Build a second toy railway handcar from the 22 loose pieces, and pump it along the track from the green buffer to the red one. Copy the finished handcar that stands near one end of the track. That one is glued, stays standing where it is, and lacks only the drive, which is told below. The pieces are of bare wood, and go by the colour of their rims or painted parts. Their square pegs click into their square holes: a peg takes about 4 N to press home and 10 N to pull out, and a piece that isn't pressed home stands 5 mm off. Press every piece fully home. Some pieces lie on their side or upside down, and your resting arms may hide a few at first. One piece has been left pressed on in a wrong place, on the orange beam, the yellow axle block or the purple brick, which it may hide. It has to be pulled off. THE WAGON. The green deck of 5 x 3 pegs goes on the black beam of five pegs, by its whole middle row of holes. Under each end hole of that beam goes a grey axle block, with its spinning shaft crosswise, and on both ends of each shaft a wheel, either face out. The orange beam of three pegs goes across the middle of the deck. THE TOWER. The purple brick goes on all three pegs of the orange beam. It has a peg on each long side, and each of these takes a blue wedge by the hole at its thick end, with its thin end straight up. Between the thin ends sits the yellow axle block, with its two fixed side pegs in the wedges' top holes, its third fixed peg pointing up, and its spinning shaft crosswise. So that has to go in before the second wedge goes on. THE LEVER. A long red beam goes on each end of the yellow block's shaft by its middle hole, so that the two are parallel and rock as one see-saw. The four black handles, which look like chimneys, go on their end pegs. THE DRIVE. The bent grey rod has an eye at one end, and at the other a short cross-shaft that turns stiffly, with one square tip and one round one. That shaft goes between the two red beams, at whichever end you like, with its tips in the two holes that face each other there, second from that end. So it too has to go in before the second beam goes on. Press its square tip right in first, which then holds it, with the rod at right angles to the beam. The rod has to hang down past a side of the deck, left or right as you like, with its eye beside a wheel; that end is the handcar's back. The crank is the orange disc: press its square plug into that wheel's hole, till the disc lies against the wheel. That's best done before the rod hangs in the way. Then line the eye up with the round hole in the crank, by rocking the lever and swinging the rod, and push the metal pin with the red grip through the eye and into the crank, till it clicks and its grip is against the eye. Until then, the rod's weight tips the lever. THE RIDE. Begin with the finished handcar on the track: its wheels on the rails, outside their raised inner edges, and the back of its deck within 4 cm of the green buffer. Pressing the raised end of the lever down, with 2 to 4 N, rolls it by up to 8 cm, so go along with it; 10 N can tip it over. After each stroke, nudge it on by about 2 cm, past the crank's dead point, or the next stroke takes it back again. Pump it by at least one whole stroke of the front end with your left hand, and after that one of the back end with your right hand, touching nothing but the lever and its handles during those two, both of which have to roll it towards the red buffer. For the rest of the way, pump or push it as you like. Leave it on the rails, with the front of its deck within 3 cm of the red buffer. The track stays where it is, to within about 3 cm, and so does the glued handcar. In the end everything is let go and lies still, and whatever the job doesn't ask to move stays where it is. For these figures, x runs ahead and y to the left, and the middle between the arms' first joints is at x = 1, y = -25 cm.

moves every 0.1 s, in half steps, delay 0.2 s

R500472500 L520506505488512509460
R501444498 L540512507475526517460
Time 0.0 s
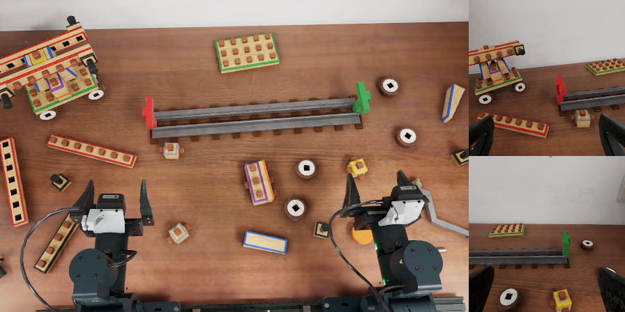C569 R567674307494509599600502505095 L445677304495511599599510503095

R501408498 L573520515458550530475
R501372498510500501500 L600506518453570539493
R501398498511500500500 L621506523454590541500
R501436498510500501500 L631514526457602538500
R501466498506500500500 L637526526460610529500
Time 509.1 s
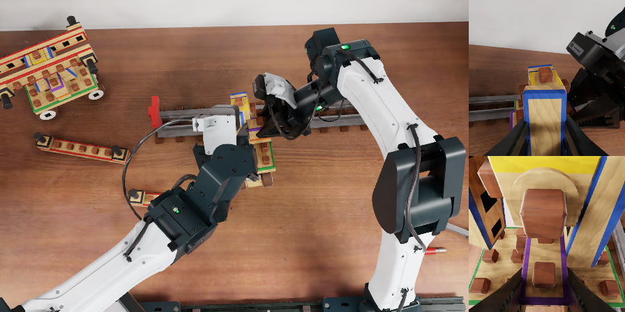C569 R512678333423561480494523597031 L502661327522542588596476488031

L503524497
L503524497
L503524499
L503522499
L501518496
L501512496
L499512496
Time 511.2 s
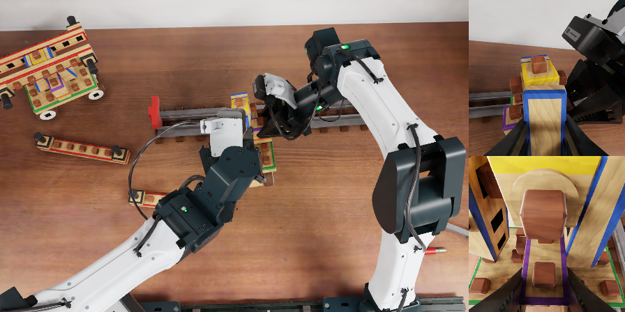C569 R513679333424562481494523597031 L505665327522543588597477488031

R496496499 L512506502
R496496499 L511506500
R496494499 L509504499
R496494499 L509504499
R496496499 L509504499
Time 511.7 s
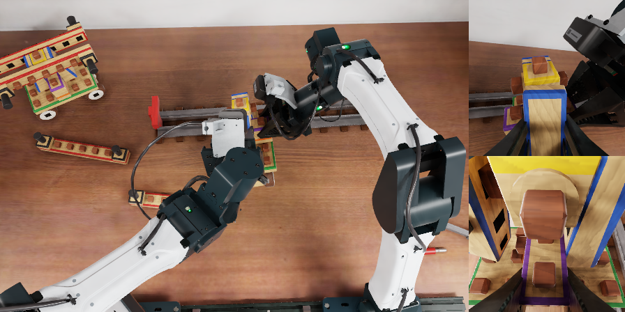C569 R513679333424563481495523597031 L505665327520543588597477489031

R496496499 L509504499
R496496499 L509504499
R496496499 L509504499
R496496499 L508504501
R496496499 L508504501
R496496499 L509504499
R493494495 L504504501506496500490
R489494494498498506490 L501504503512488502490
R490496492 L499508502513482505490
R490500492 L496512501514482507490
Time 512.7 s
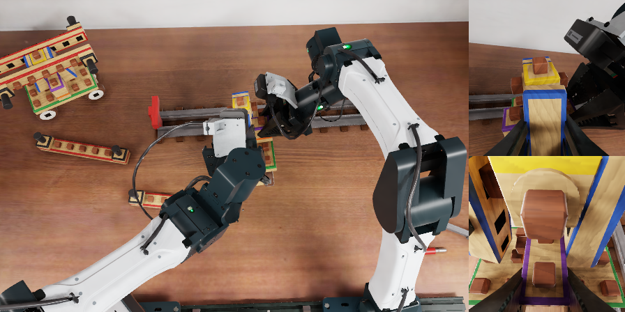C569 R513678334423560481495524597031 L505664328517539591597477492031

R491500490 L496512501515482505490
R491500490 L494514500513484506490
R489498490 L494512500511486506490
R489498490 L493512502509486505490
R489498488 L493510502506488506490
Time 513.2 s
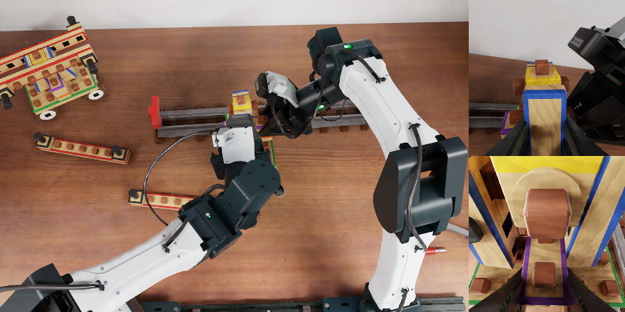C569 R513678334423561482495522597031 L506664328505529596598480501031

R488498485494496500490 L492510504504488506490
R489496483494496500490 L492508504502488507490
R489496483493496502490 L492508506502486507490
R479488474492494506490 L487506514500484506490
R473480467490492511490 L483508519498484506490
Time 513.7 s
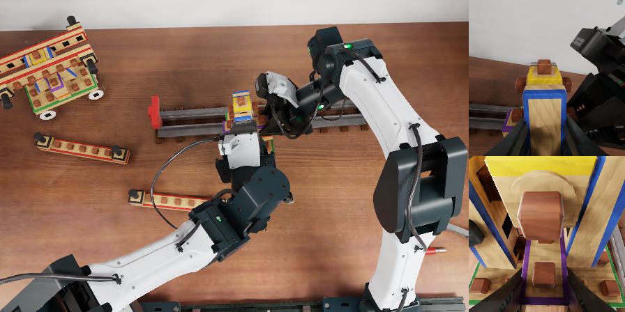C569 R513678334423561481494522597031 L506665328497524597598483507031

R474480465490492511490 L478502522499484502490
R470476460489492513490 L472502526500486500490
R467472455486490516490 L469504527500488500490
R465468450485490518490 L466504531502488501490
R463466449485488518490 L464504532502488501490
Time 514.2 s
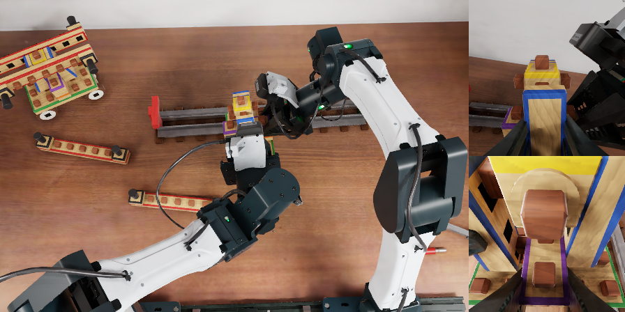C569 R513678334423561481494522597031 L507666327494525597598485510031

R463466449483488517490 L466506531500486500490
R463468447483488517490 L467508529498482499490
R463470447483488517490 L465508528498486499490
R463472447483488517490 L463508527500490500490
R461472446483488517490 L460510529500494500490
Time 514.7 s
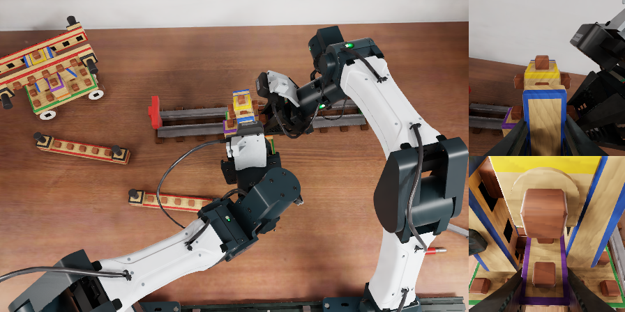C569 R513677334422560482494521597031 L507665328493524597598485510031

R461472446483488517490 L459510528500496500490
R461472446481490517490 L461510527498492499490
R461472446481490517490 L463512527497488501490
R461474446482490515490 L463512527497486501490
R461474446482490515490 L464510530497488501490
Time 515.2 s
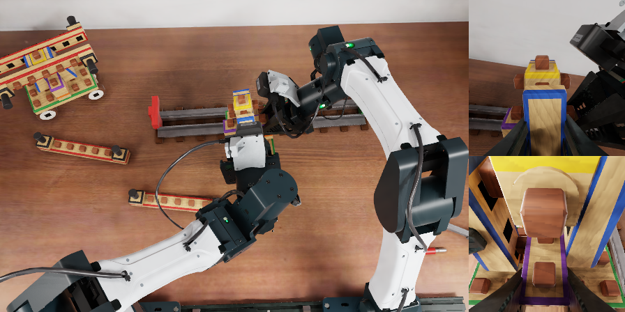C569 R513677334422560482493521598031 L507665328495523597598484509031

R461474446482490515490 L464510530497488501490
R462474444481490517490 L464512530497488501490
R462474444481490517490 L464512530497488501490
R462474444482490515490 L464512530497488501490
R462474444482490515490 L464512530497488501490
R462474444482490515490 L464512530497488501490
R462474444481490517490 L464512530497488501490
R462474444481490517490 L462512529497486501490
R468482457485492512490 L470510526497490501490
R474488465487494508490 L475510523497492501490
R478492471490494505490 L480510521496494501490
R479496474490496503490 L481510519
R482498479491496501490 L483508517496496499490
R485502482492498499490 L486508516
R488504487494498498490 L488508515496498499490
R491508490495500496490 L491508514496500499490
R493510495496500494490 L494508513
R493510495496500494490 L494508511
R494510494496500494490 L494506511
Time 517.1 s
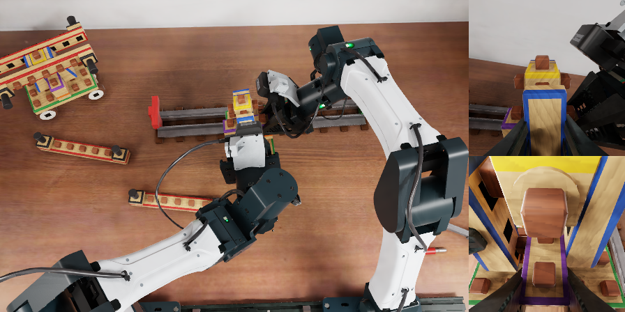C569 R513677334422560482494521598031 L507665328495523597598484509031

R494510494 L494506511
R494510494 L494506511
R494510494 L494506511
R494510494 L494506511
R495508496 L496506511
R495508496 L496504511
R497506497 L496504511
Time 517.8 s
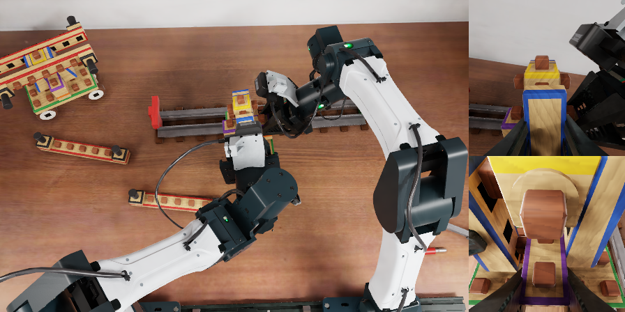C569 R513678334423561482494522597031 L507665328495524597598485509031

R497506497 L496502511
R497506497 L496502511
R496504494 L499500504
R496502492497498501490 L501498496500500500490
R496502492 L500496494
R496502492 L498496495
R498502495 L491488488493510495490
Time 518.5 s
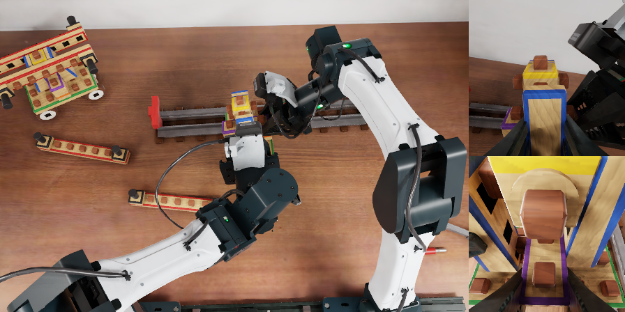C569 R513678334424562482494522597031 L507666327494524597598485510031

R499502496 L486482485487520494490
L488480485488520492490
R509506505 L489484494487524489490
R516512510502504494490 L485490499486524491490
R516514508501504492490 L483488500484524490490
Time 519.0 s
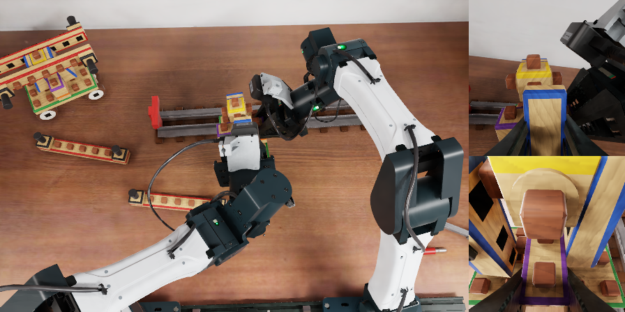C569 R510676332422558478491524597031 L506663325502530595599485502031

R516514508501504492490 L485490501490516492490
R513514505502502494490 L482488502492514493490
R511512504502502494490 L479484505492516493490
R508510501500500494490 L474476508492516493490
R504506499 L475470506496514494490
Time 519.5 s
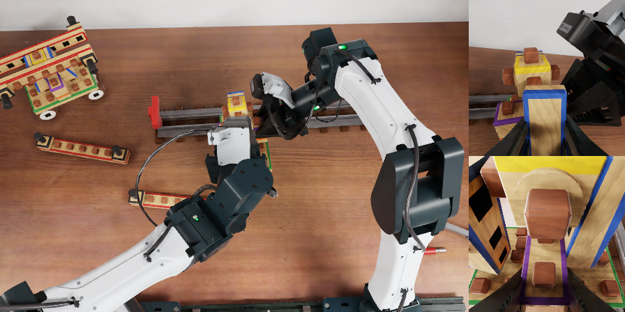C569 R511677332422559479493525597031 L505664325517541590598480491031

R504504501 L481470506501508496490
L485466505506504496490
L485466505507500498490
L483466507509498499490
L480466508509496499490
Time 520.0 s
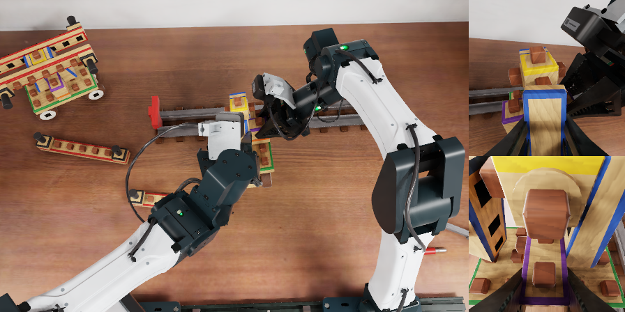C569 R512678333423561480494524597031 L504665325524545586596477485031

L480466508509496499490
L483468507509496499490
L490474505507496498490
L494482504
L497488503
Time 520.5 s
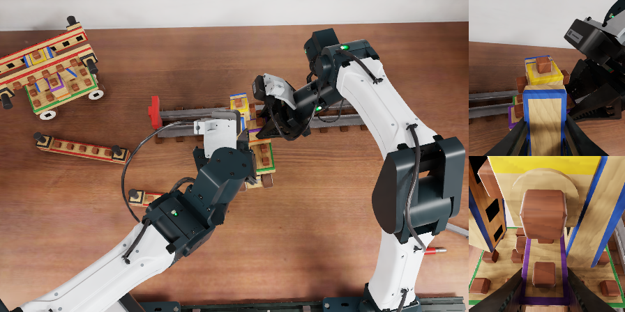C569 R512678332423561480493524597031 L502662325524543587596477485031

L497490503
L497490503
L499492504
L499494502
hold
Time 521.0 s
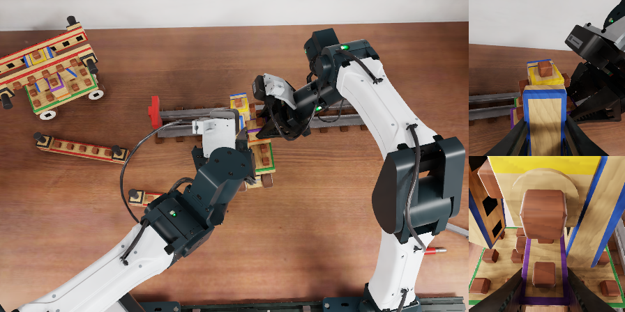C569 R512678332423561480493524597031 L502661325523542588596477485031

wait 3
R502504501 L497500501498498499490
R502506501 L493500502497498501490
R502506501 L497502503
R502504501 L502508501
R502506501 L506512500
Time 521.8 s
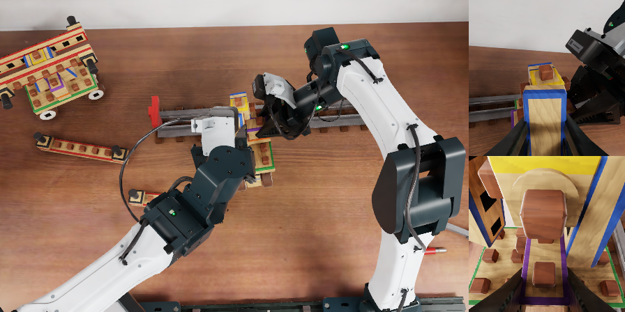C569 R512678333423561480493523597031 L501660326522542588596477486031

R502504501 L509516499
R502506501 L513518500
R500504500 L517522500
R500504500 L515524501
R500504500 L513522498493500502490
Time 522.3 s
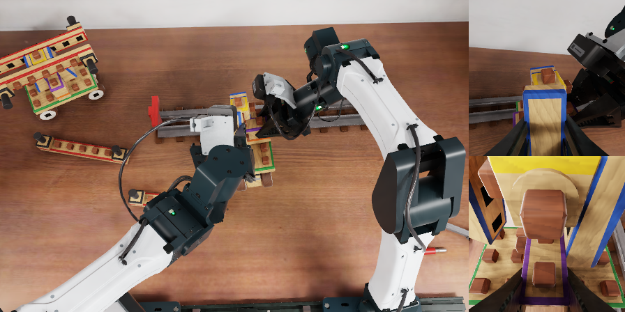C569 R512678333423561480493523597031 L501660327521541589597477487031

R500504500 L511518498
R500504500 L511518498
R500504500 L510522497495500502490
R500504500 L510524495493502502490
L508520496
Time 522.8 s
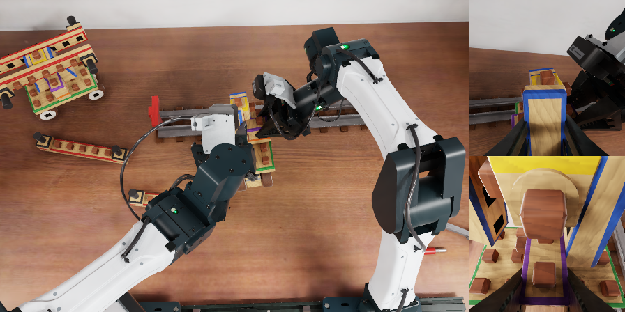C569 R512678333423561480493523597031 L502660327521541589597477488031

L505512498
L505508498
L503504499
L503502499
hold
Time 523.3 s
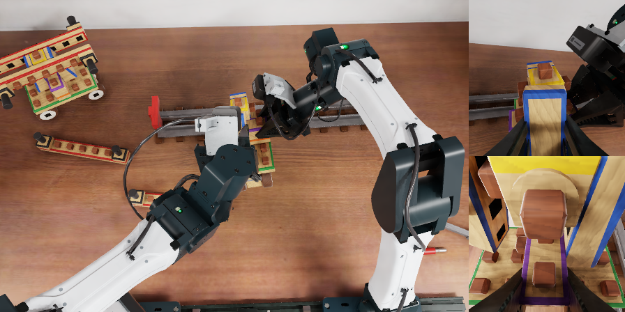C569 R512678333423561480493524597031 L502662327521543588597477488031

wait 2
L504506499
L506508500
L511510500
L511510500
L510508501
